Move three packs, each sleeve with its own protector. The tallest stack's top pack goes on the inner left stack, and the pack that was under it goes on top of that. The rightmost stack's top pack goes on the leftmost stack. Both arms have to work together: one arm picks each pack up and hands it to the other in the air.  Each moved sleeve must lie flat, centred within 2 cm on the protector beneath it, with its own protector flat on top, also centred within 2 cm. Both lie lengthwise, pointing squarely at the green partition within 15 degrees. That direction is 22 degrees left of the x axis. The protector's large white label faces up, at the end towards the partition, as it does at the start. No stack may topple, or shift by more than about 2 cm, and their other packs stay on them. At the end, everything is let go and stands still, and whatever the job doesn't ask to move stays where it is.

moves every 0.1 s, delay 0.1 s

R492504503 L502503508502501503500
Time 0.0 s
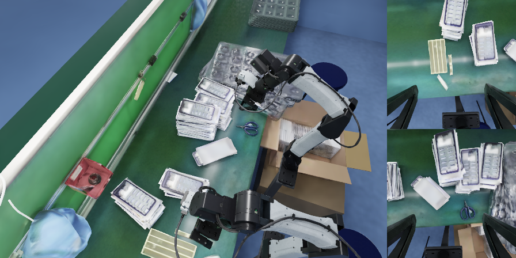C556 R549690418456588518539501592098 L501691300459590518540500592098

R484508505502499499500 L503505517504502506500
R472515510503498499500 L506508528506503511500
R463520512503498498500 L506505535509503516500
R464519512503498498500 L503501532509502517500
R463518513504499499500 L498499532510501518500
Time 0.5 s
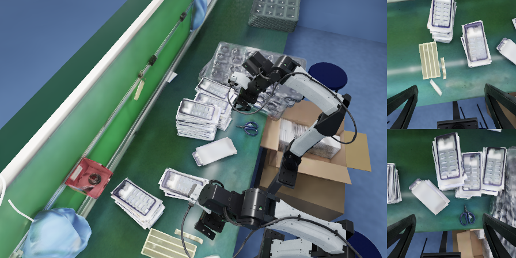C556 R542694420456588518537499593098 L505697309455586525546498589098

R462517513504499500500 L495499534511500519500
R461516513505499500500 L496502535511500518500
R459518514505499499500 L496499534511500518500
R458517515505498500500 L493495532511499519500
R458512514505498501500 L493494529511498518500
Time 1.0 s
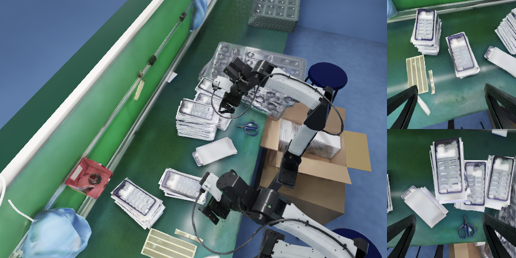C556 R528703425459589520534495594098 L509702322444574537553498585098

R457510515506498502500 L492491518509497514500
R456509514507498502500 L490487508507496510500
R458510513506498501500 L490485502506496507500
R459514513506498501500 L493489500504496505500
R461514513506497500500 L495492499503497504500
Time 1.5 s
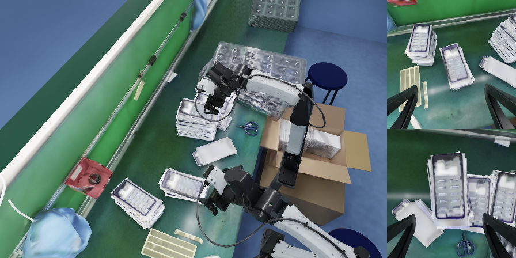C556 R513710430460589523532490594098 L508703329437565542554499584098

R465514512505497500500 L496493498502497503500
R471509509505497501500 L498495499502498502500
R480510507504498501500 L499498499
R486509505503498501500
R488510504503499501500
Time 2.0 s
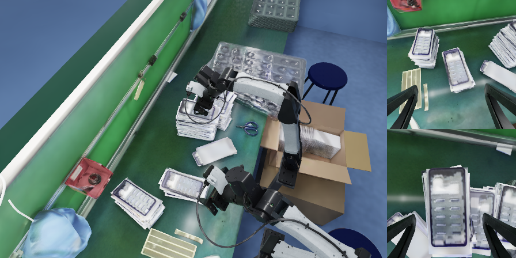C556 R503717435460588526530486594098 L507700329434562542552498585098

R489514503
R492517502
R493518501
R494518500
R494517501
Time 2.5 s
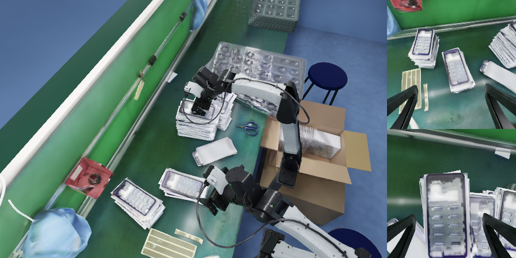C556 R500719436458586527531485594098 L507701329434562542552498585098

R494516500
R495513500
R497511499500498497500
R498510499500498497500
R498509498
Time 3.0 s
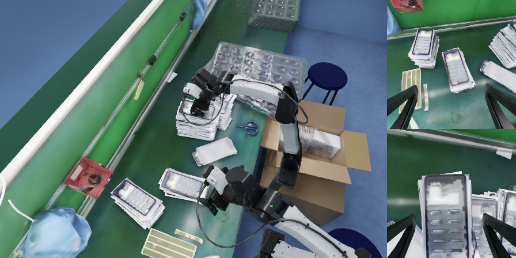C556 R499721437458586527531485594098 L507701329434562542552498585098

R498508498
R499506498
R499503498
hold
hold
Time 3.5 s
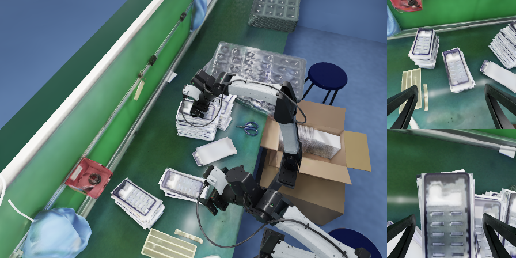C556 R499723437459587527529485594098 L507701329434562542552498585098

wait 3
R499503501
R498506501
R497508501
R497509502
R498510502
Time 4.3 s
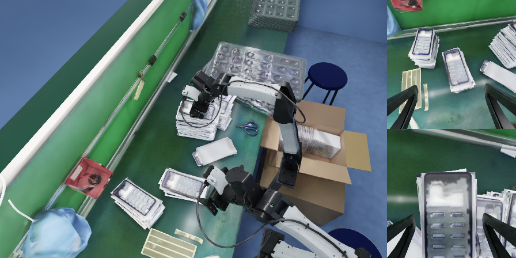C556 R499724436460588527529485595098 L507701329434562542552498585098

R499510502
R499510501
R499508502
R499506502
R500506502
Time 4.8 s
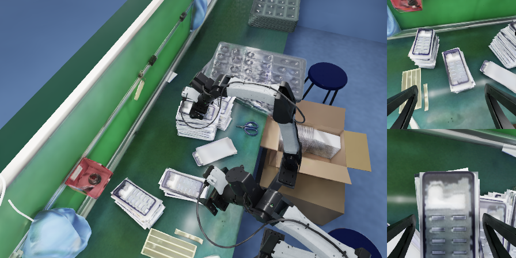C556 R498727437460587527529484595098 L507701329434562542552498585098

R500504502
R500504501
R500504501
R500504501
R500504501
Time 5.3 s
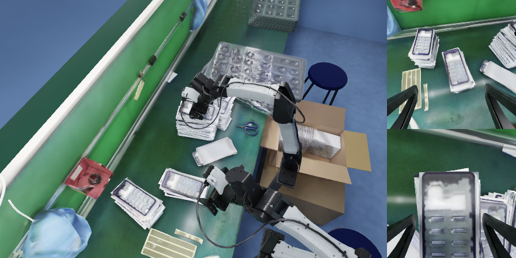C556 R498727437459587527529484595098 L507701329434562542552498585098

R500502501
hold
hold
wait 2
R501502501500501500490
R501502501500501500490
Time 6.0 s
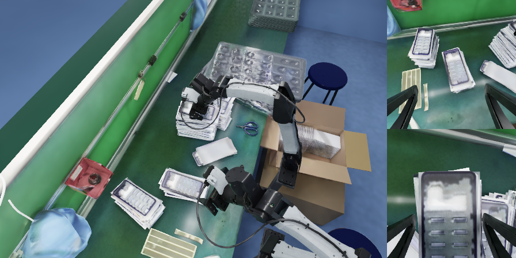C556 R498728437459587527529484595096 L507701329434562542552498585098

R501502501500501500494
hold
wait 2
R501501500499500500490
R501501499499500500490
R501501498499500500495
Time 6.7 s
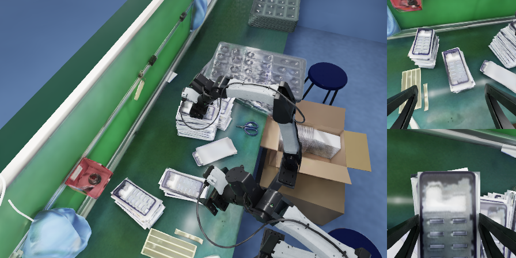C556 R498728438459587528529483594084 L507701329434562542552498585098

R501501498499500500495
R501501498499500500495
R501500498499500500505
R501500498
hold
hold
hold
R501500498
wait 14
R501494498 L502503509501501502500
R501487497 L504506519501501503500
R499480489499501500500 L505509531503501506500
R497474482499503501500 L504507539505500509500
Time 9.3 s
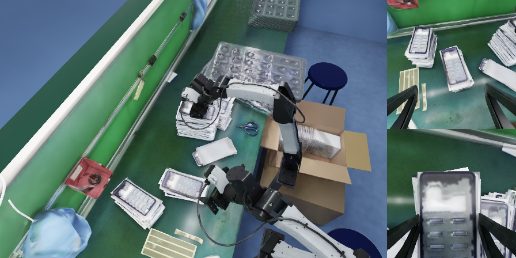C556 R498728437460588526530485594084 L509703332435563543554499584098

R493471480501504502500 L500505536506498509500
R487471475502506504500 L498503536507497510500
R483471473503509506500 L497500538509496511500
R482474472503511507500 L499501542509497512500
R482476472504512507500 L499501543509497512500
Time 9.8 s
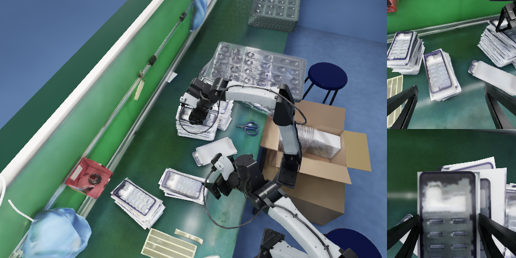C556 R498726423464591520533492594083 L513710347434557548559501581098

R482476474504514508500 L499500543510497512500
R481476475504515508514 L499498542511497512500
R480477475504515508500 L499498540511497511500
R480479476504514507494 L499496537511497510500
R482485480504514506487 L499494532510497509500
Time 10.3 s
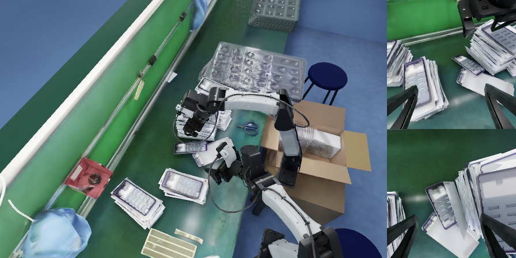C556 R494722406464591520544498590089 L516716364430548553561503579098

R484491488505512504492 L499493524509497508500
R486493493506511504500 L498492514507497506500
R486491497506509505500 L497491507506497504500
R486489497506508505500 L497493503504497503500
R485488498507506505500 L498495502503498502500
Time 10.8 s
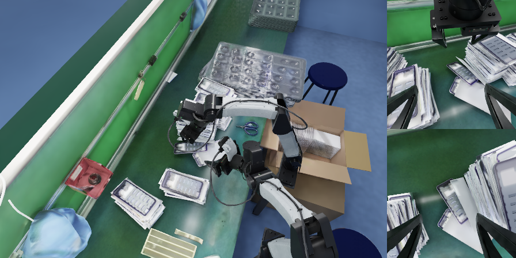C556 R492722397466592520553501585079 L516716371427540555561502579098

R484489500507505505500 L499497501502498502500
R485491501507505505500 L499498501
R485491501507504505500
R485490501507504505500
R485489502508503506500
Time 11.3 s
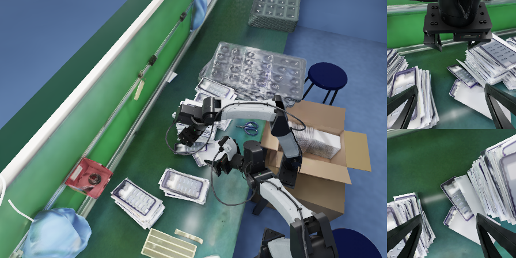C556 R491721393467592520557502582079 L516715371425537555560501580098

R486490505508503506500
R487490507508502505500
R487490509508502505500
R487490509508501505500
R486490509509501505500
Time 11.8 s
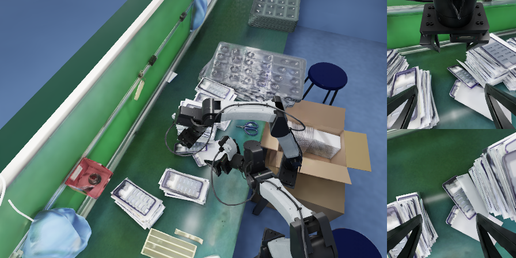C556 R491721392467592521558502581079 L515715371425537555559501581098

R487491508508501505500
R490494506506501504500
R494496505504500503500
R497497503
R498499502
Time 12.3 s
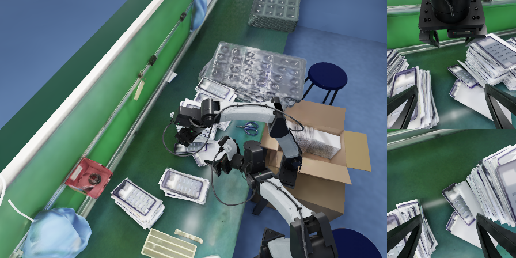C556 R488719394464589527559500581079 L515715371425537555559501581098

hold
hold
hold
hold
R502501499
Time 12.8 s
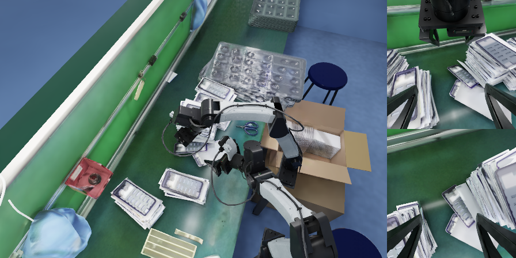C556 R487719394463588528559499581079 L515715371425537555559501581098

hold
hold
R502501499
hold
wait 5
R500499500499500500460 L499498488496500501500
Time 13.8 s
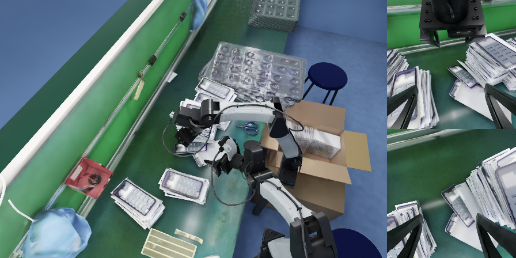C556 R487719394463589528559499581079 L515715371425537555559501581098

R500499500500500500460 L498495475493500502500
R502501500501499499470 L496491462490501503500
R503503500503498498490 L494485454489501505500
R504504500505497497494 L492485454488501505500
R505506500509495495500 L491492455485502505500
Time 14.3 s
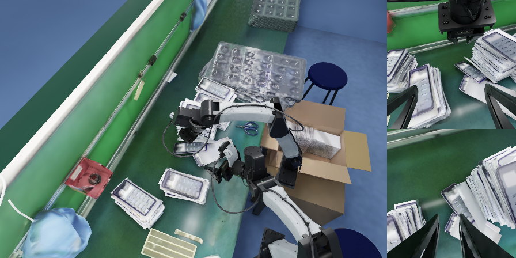C556 R488720394465589528558498581031 L515712361424539552559508581098

R505507501512493495500 L489498456481503505500
R506508502514492494500 L488501459481503505500
R507509503516491494500 L486502460480504506500
R506506505518490494500 L485502461479505506500
R504501505516491496500 L487502468481505505500
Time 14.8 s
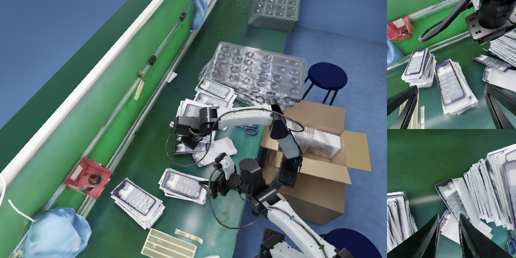C556 R491727393471589534549483586030 L508710344421543543557526578098

R504499506518491496500 L486501470481506506500
R505500507519490496500 L484501469480506507500
R505499506517491497500 L486499473483505506500
R506502507518490496500 L486498474483506506500
R505502509519489496500 L485497475483506507500
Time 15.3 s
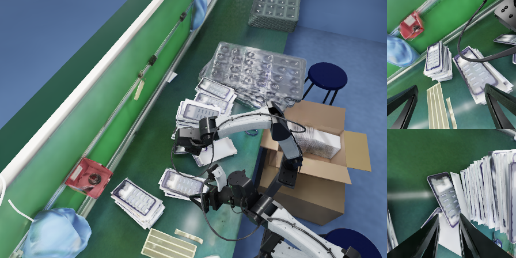C556 R495734393476586545534464587030 L501712330419548534556546569098

R503498509516492498500 L488496480487505506500
R502501511516492498500 L495494491492505505500
R501501512516492498500 L501494500497505503500
R504504513516492497500 L502493501499504503500
R501498510513494499500 L501493500500503502500
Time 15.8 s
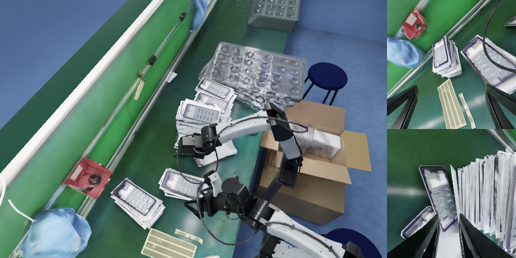C556 R498741396477580556520448583030 L497713324418549529556557561098

R499495508511494501500 L501493500500502502500
R497492508510495502500 L501494500
R499493507509496502500 L500496499
R498494507509497502500 L499497499
R499494507508497502500 L499497499
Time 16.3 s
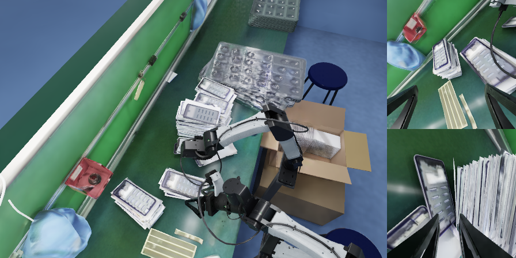C556 R500745398477576561512440579030 L497712324418548531557558559098

R499494507508497501500 L499498499
R500493507508497501500 L499498500
R499491506507498502500 L499497500
R499489505506499503500 L499497500
R498487504504500503500 L499497500
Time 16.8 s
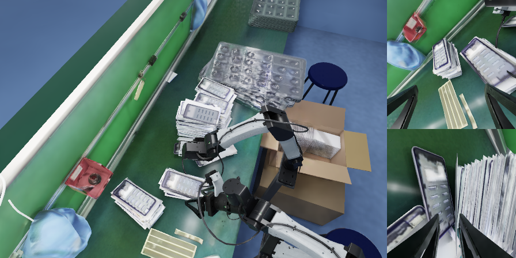C556 R500748399476573564507436576030 L497712324418548531557558559098

R497486503504500503500 L499497500
R498486503504500503500 L499497501
R498487503504501503500 L500497501
R498488503503501503500 L500497501
R498492501
